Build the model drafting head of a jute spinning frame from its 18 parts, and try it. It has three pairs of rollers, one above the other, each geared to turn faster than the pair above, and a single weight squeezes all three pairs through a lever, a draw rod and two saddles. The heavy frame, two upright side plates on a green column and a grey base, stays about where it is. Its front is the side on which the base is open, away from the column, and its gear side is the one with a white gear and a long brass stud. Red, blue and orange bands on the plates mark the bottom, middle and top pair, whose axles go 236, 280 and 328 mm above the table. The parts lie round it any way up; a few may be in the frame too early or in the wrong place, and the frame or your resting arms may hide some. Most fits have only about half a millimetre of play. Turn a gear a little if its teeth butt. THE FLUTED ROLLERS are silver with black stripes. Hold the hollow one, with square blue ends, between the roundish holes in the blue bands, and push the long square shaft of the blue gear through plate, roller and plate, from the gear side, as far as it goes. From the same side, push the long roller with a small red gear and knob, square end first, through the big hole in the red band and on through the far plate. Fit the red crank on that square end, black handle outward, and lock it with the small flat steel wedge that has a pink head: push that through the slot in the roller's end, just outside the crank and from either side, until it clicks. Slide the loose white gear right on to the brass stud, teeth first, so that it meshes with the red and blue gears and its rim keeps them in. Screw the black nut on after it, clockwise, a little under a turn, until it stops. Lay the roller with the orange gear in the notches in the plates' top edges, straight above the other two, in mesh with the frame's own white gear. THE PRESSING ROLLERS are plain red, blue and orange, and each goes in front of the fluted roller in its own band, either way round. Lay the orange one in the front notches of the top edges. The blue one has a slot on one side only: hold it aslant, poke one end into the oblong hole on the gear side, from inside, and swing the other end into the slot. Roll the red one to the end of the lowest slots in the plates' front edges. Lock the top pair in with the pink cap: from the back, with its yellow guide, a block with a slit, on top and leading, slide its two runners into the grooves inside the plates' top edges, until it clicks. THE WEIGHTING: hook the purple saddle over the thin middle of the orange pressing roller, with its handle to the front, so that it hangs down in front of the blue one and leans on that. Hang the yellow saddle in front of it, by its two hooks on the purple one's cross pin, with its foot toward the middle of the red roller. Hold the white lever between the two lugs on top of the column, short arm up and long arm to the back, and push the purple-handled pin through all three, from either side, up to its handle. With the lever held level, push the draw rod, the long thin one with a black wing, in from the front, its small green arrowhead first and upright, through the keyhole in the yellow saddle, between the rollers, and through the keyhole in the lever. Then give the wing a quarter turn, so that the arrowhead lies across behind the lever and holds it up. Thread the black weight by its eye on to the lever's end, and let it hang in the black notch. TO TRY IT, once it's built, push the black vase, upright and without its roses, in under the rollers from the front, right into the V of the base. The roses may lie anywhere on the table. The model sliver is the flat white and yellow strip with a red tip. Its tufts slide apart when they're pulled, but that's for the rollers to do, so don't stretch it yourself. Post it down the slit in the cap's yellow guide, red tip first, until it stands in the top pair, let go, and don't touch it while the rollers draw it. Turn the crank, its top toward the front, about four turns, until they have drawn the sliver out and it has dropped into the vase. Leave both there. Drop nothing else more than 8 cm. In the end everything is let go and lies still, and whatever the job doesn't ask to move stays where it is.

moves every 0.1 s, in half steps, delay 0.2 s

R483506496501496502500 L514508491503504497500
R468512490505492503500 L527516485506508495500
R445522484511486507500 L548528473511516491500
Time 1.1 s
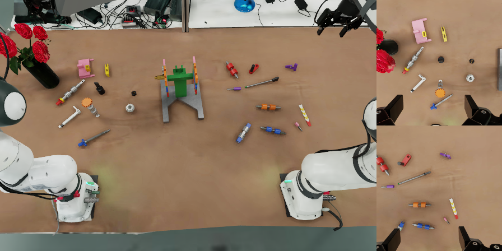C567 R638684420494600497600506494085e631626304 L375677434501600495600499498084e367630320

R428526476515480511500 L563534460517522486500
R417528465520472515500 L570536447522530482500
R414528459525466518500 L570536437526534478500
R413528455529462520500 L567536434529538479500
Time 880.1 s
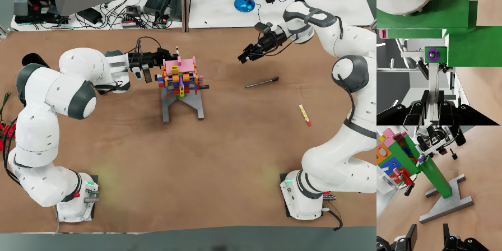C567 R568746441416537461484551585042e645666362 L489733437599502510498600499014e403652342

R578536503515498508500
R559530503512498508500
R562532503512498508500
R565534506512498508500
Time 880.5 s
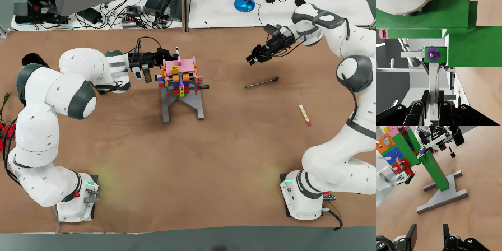C567 R579749441415538464483545587042e649667361 L489733437599502510498600499014e403652342

R575538508515498508500
R559530511512500508500
R563532513513500510500
R567534515513498510500
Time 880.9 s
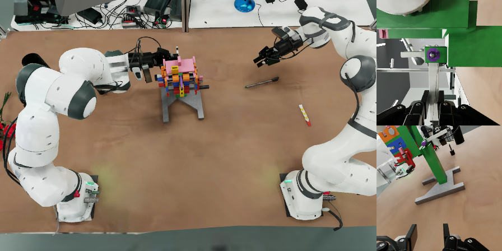C567 R590754442414539465482540590042e654669361 L489733437599502510498600499014e403652342

R575540515516498510500
R560532515513498510500
R562534516513498510500
R567536515513498510500
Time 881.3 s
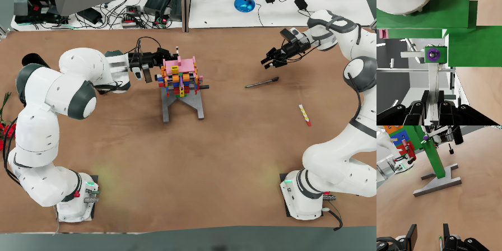C567 R600758442414539468481534592042e658672361 L489733437599502510498600499014e403652342

R575542515516498510500
R560534515513498510500
R562536516513498510500
R565540516515498508500
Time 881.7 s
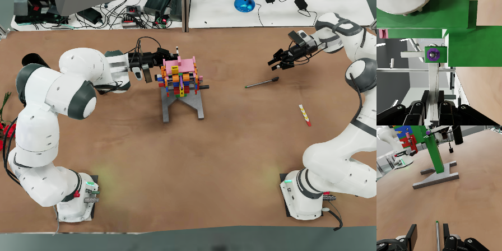C567 R611762443413539469479528594042e662676361 L489733437599502510498600499014e403652342

R574544517516498510500
R557536515512498508500
R561540514515498508500
R565544516518498509500
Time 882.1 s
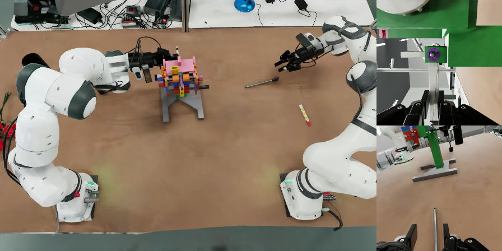C567 R621767444412538471478521595042e666681361 L489733437599502510498600499014e403652342

R568546516519496510500
R556538514515498508500
R547538513515498508500
R537536511515498508500
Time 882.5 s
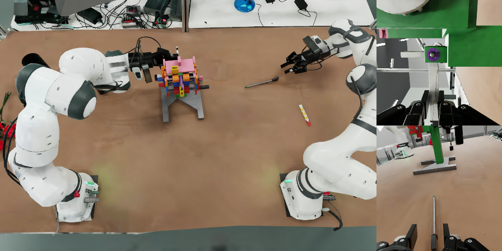C567 R631772445412538473477514596042e669688361 L489733437599502510498600499014e403652342

R532534510516498507500
R528530508514498507500
R524526506514498507500
R515520506509498505500
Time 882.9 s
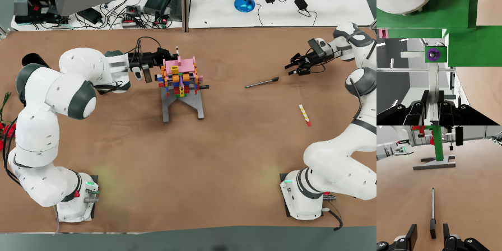C567 R637776446411538475476508597042e672693361 L489733437599502510498600499014e403652342

R504520505509498505500
R496522501509498505500
R490524501509498505500
R487528500509498505500
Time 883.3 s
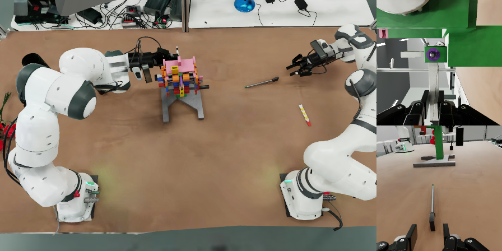C567 R639778446411538476475504597042e672695361 L489733437599502511498600499014e403652342

R487528500508500504500
R488524502507500502500
R490520503505500503500
R490516503
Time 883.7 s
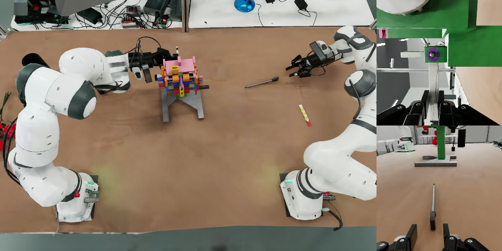C567 R639779445410537475474502597042e673696361 L489733437599502511498600499014e403652342

R491514505
R491514505
R491514505
R491514505
R491514505
R491512505
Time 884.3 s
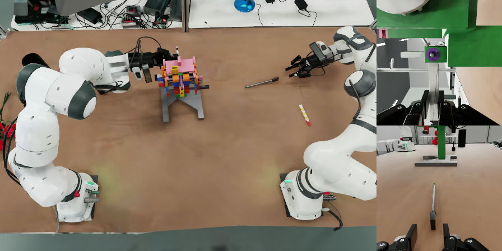C567 R638780445410537475474501597042e673696362 L489733437599502511498600499014e403652342

R494510505
R498504504
hold
hold
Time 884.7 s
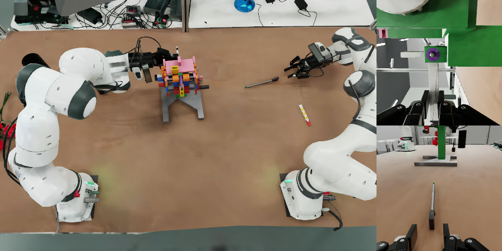C567 R637781445410536476474500597042e672697362 L489733438599502511498600499014e403652342

R501500504
R501500504
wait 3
R483508496
R465516490
R466516487
R461516481
R461512478
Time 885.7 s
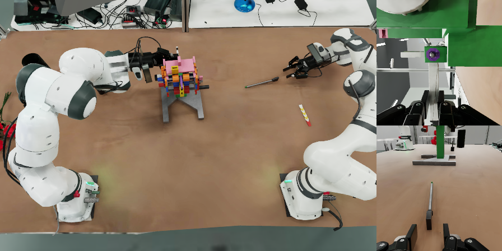C567 R634784446410536477475499597042e672697362 L489733438599502511498600499014e403652342

R464508478
R465504480
R470500483
R474498485
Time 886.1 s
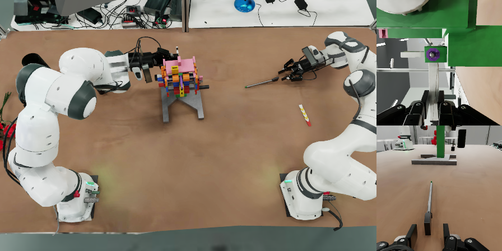C567 R629787444410536476474499597042e672696362 L489733438599502511498600499014e403652342

R480496485
R481496487
R481496487
R480496488
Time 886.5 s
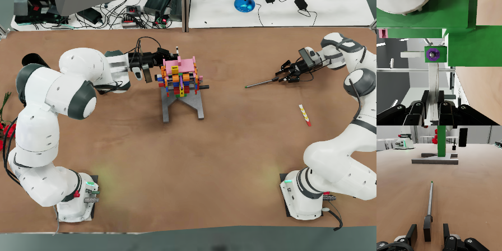C567 R626788443410536476474499596042e671695362 L489733438599502511498600499014e403652342

R484494490
R488492492
R494490492
R495490494
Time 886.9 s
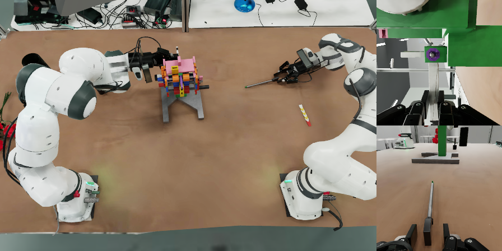C567 R624789442410536476473499596042e671694362 L489733438599502511498600499014e403652342

R496490495
R499492496
R499492496
R500494497
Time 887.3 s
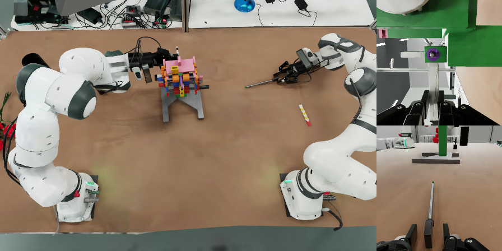C567 R624788442410537475473499596042e671693362 L489733438599502511498600499014e403652342

R500494497
R499494498
R500494500
R500496500
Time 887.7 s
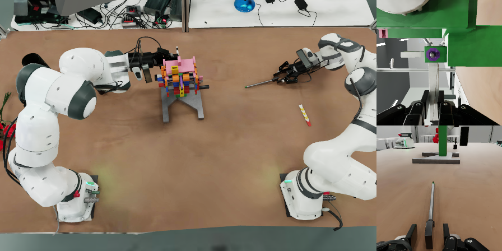C567 R624788442410537475473499596042e671693362 L489733438599502511498600499014e403652342

R500496500
R500496500
R500496500
R500496500
R502496499
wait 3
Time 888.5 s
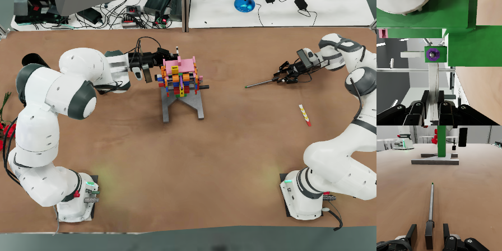C567 R624788442410536476474499597042e671692362 L489733438599502511498600499014e403652342

hold
R497500500499500498460
R497502500499500498460
R498500501499500498460
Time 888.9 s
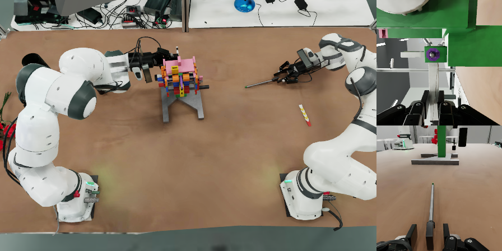C567 R624787442410536476474500597042e671691362 L489733438599502511498600499014e403652342

R500500500499500498474
R500500500499500498489
R500500500499500498489
R500500500500500500489
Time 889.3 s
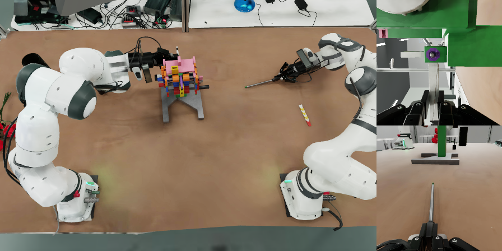C567 R624788442410537476474500597011e670691362 L489733438599502511498600499014e403652342

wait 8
R501486502
R501472502
R500458500
R499446498
R498430494493494498490
R497420490489488496490
